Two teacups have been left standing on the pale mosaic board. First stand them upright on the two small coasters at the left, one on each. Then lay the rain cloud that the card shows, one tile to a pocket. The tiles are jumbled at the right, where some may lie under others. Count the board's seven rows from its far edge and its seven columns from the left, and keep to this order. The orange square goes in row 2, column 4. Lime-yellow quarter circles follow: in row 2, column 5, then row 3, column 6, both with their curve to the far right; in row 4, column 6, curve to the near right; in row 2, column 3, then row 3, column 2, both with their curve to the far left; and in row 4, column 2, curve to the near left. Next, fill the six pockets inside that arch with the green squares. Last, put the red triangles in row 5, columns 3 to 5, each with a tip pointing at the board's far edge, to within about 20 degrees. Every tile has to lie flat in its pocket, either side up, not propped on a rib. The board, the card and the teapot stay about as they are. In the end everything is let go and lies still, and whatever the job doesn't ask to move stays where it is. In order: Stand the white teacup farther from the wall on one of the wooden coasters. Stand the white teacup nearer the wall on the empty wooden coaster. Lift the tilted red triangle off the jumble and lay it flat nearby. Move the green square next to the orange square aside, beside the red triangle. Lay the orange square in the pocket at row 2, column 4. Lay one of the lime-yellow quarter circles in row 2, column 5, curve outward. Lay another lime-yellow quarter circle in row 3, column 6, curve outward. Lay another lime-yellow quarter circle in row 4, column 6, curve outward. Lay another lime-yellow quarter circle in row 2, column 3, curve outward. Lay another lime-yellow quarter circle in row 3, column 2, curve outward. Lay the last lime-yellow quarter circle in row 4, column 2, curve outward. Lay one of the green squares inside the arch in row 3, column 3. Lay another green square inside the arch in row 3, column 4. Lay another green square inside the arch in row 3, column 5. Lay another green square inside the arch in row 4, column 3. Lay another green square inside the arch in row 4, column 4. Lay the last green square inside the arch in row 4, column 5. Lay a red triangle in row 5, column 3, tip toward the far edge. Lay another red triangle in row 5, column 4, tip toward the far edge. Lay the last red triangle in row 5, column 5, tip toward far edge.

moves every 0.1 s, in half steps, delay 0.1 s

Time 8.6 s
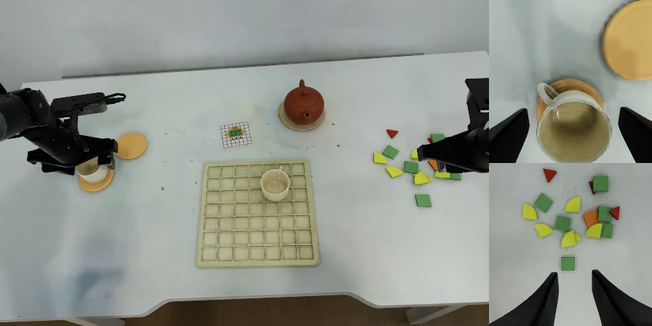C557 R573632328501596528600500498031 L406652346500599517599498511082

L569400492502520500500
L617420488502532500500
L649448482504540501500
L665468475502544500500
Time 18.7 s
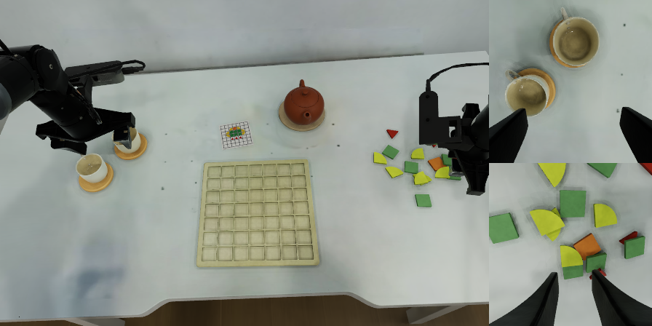C557 R585651339509598516519483597031 L421635347502599516600497508083

R502508500 L500484502
R502508500 L500484502
R502508500 L500486502
R500506500 L500490502
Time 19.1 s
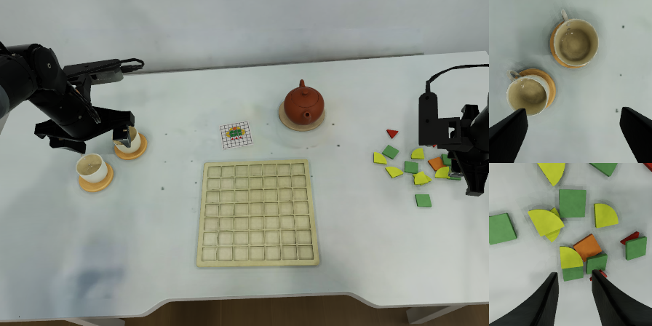C557 R585651339509598516519482597031 L421634347502599517600497508083

R500504500 L500496500
L500496500
hold
hold
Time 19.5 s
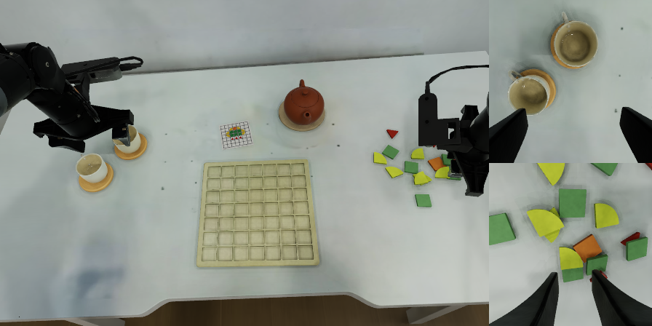C557 R585652339509598516518482597031 L421633347502598517600497509083

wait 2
R498500498498518500500
R495500497496536501500
R493500496491568502500
R491498496489590504500
R489496494489608506500
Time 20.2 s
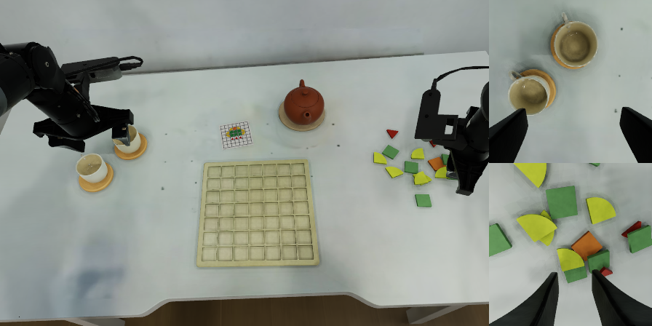C557 R585653339512599512540484590031 L421633347502598517600497509083

R489496494489614506500
R489496494488616508500
R491498492490616508500
R488498491492612511500
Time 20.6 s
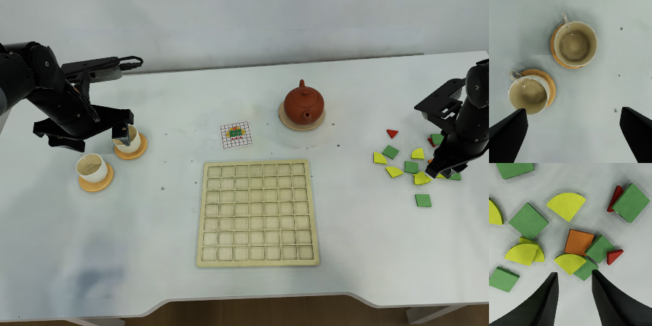C557 R585653339513599498585490552031 L421633347502598517600497509083

R487496493494606511500
R489494496496590511500
R489494496496576509500
R491494496496554507500
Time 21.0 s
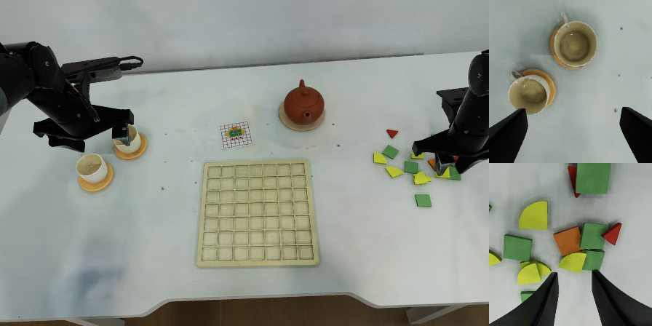C557 R584653338506599491600494500031 L421633347502598517600497509083

R490496498499538506500
R492494498499522504500
R494494501499512504500
R494494499499506504500
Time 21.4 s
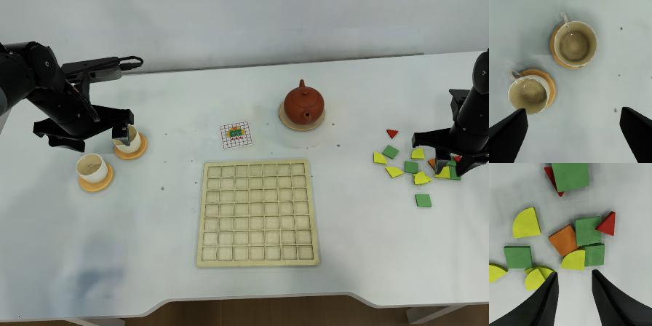C557 R583653338503599489598495482031 L421633347502598517600497509083

R496494499497506504500
R496494499
R496494501
R496498499
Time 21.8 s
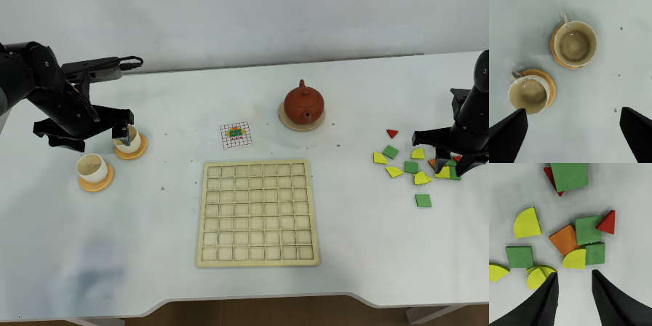C557 R583653338501599489598496480031 L421633347502598517600497509083

hold
hold
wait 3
R516492513509496508500
R530486525514492519500
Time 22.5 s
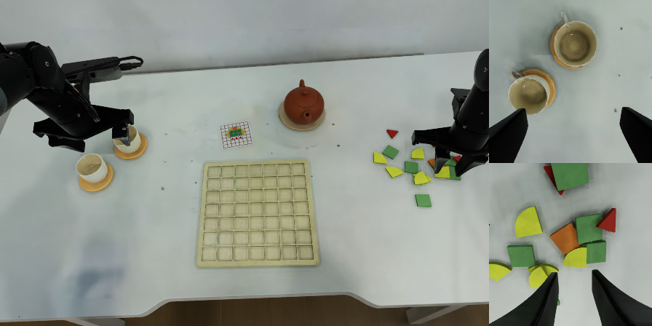C557 R583653338500599488598497479031 L421633347502598517600497509083

R549480539524486534500
R561474550528484543500
R554488546526484540500
R540504535521486537500
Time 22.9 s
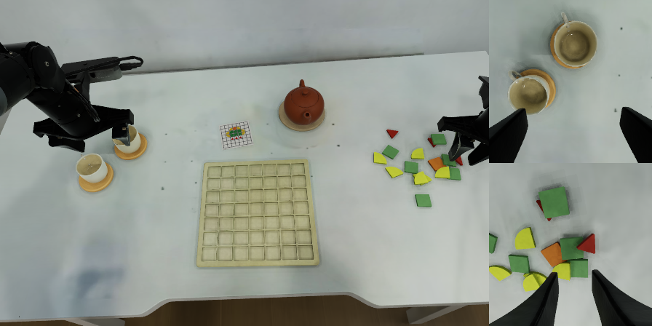C557 R591650344482598499597517483031 L421633347502598517600497509083

R516518522514488523500
R501522513508492510500
R494514507505494503500
R496506507
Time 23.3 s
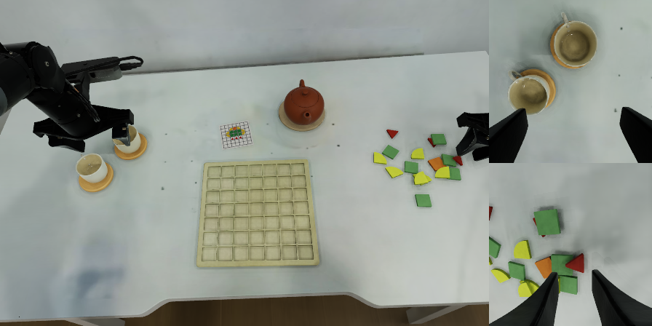C557 R594652347469595504594531488031 L421633347502598517600497509083

R499504506
R499504504
R499502504
R501502504
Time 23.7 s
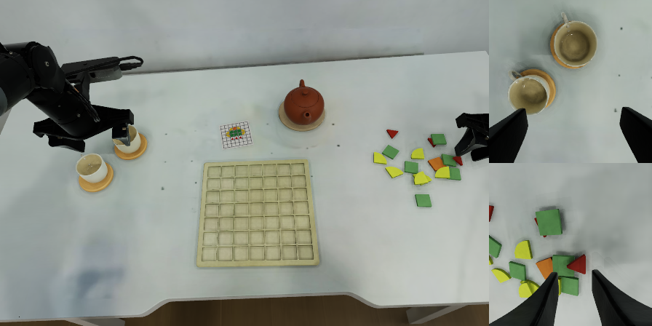C557 R594653347468595504594532489031 L421633347502598517600497508083

hold
hold
hold
hold
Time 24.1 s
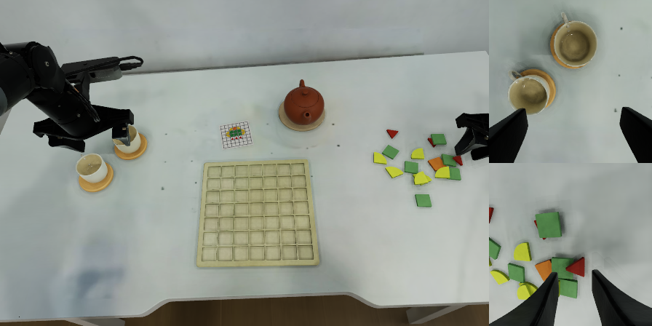C557 R594653347469595505594531490031 L421633347502598517600497508083

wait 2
R498510502
R496518501498500502500
R494524501497500504500
R494526501499500506500
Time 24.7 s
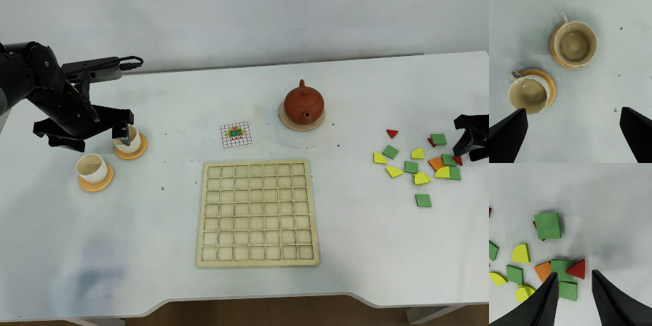C557 R594655347469595505594532490031 L421633347502598517600497508083

R493520503
R495514503499500504500
R498508502
R500504500
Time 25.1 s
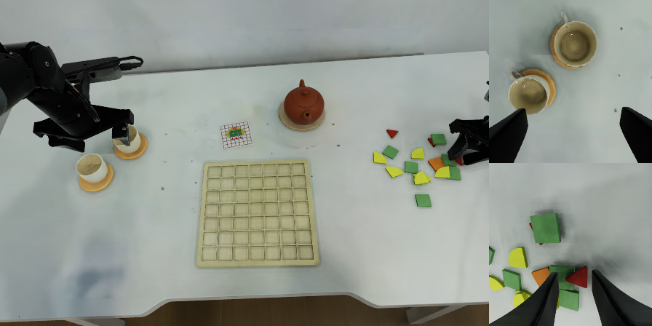C557 R592658348466594504594534490031 L421633347502598517600497508083

hold
hold
hold
hold
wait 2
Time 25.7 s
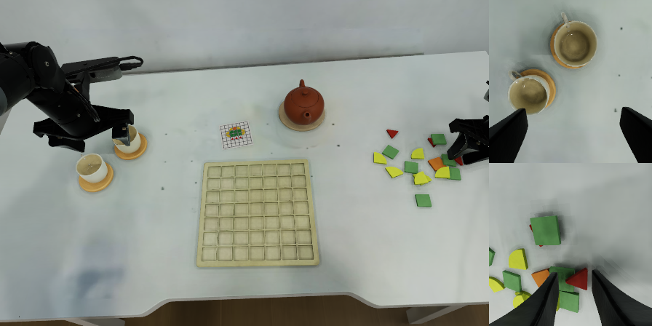C557 R592658348466594505593534490031 L421633347502598517600497508083

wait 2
R500502500500500500478
R500502500500500500478
R500500500500500500488
R500500500500500500490
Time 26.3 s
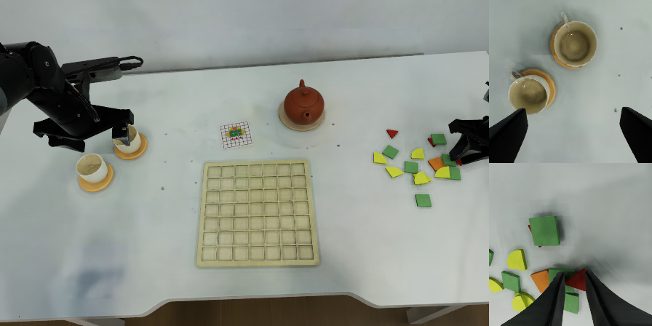C557 R592658348466594504593534490019 L421633347502598517600497508083

R502500500500500500490
R500500500500500500490
R504474499
R511448498
R520442512496500471490
R531444529496500442490
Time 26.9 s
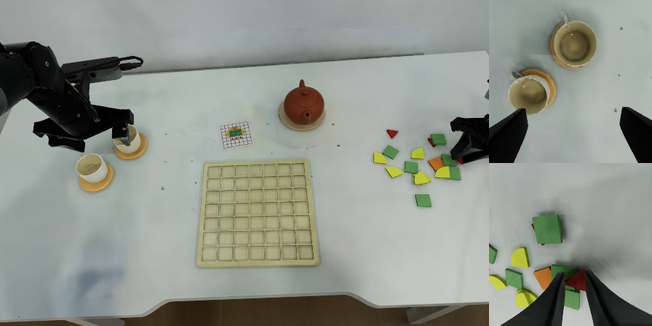C557 R593656348466594504594534490019 L421633347502598517600497508083

R534468534495502425490
R528488532496502423490
R527514528501502447490
R526532524504504472490
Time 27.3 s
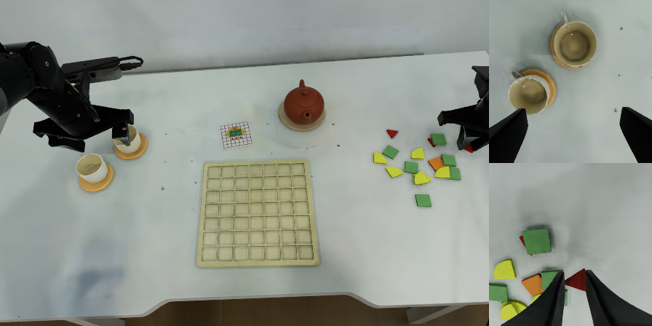C557 R596653352502600498600498491019 L421633347502598517600497508083

R521536515504502489490
R512532509503502495490
R511514504
R510502502
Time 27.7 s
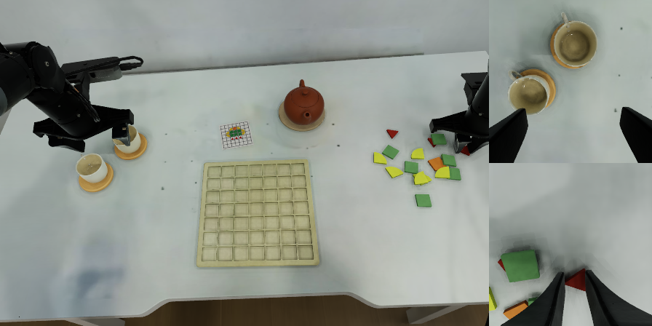C557 R598659354509600499599491491019 L421633347502598517600497508083

R508500500
R506500499
R506500499
R506500499
R506500499
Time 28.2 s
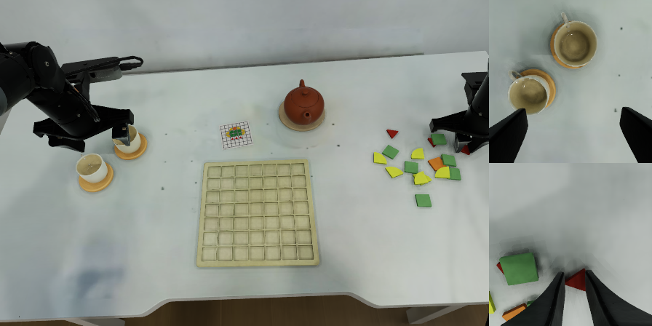C557 R598659354509600500599491491019 L421633347502598517600497508083

R505500497
hold
hold
hold
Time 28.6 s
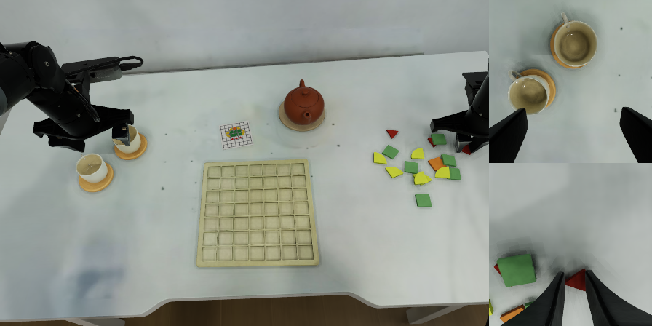C557 R599659354510599500599490490019 L421633347502598517600497508083

hold
R500500498498500500516
R500500498498500500516
R500500498500500500511
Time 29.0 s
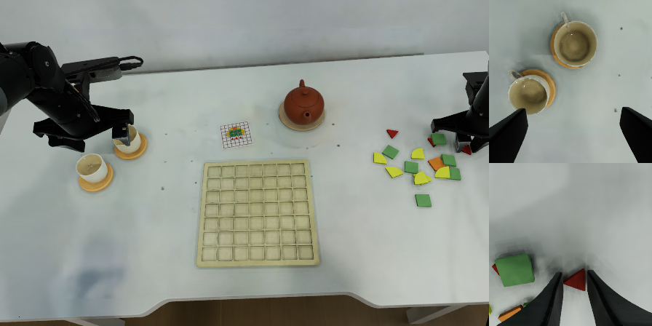C557 R600659354511599500599489490027 L421633347502598517600497508083

R494502499
R492502500
R492502500
R494502501
R487476495499500504500
R479448492498500508500
R459452473496504528500
R443462459494506546500
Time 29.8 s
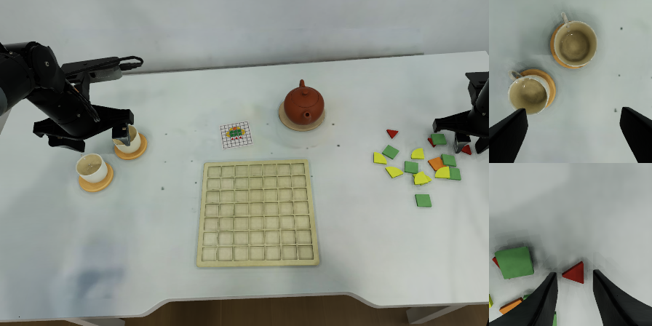C557 R598657353508600499599492489033 L421633347502598517600497508083

R447478462497506544500
R461488469499504535500
R480486488500502518500
R492484500502500509500
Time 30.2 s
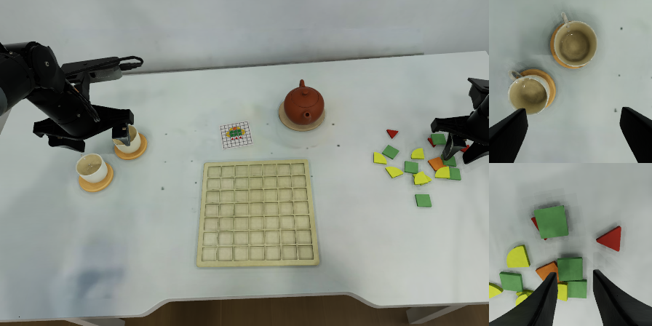C557 R590655346486599495598513485033 L421633347502598517600497508083

R499482506
R503482507
R505482507
R505482507
